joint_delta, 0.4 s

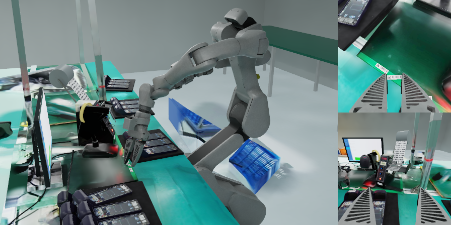R joints -144 3 8 -166 4 -23 8, 355 -244 219, 93 4 -36, 4 -100 0, 119. L joints -22 22 128 -92 -166 -22 58, 591 133 19, 36 21 -91, 51 -86 0, 37. Camera 960 1691 841, -32 -88 -34, -94 34 0

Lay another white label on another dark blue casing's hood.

R500500500500500500500499 L478505493464494483521497
